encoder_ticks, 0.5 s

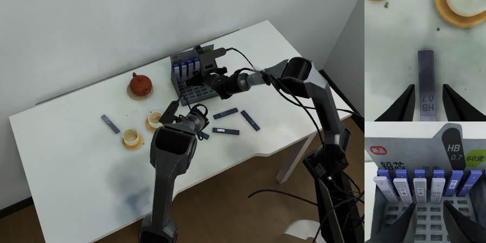R joints 45 123 -76 85 -35 -65, 503 -96 103, 83 -7 -56, -8 -100 2, 31. L joints -36 115 -63 32 42 -108, 307 103 24, 29 19 -94, 56 -83 1, 30. Camera -250 365 1123, 48 -25 -84, -46 -89 0
2557,3449,1178,3013,1653,1307,31,1641,3361,1326,2415,2521,821,30

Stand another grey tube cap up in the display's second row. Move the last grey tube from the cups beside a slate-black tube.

2563,3421,1277,2784,1674,1271,32,1675,3334,1300,2364,2559,933,31
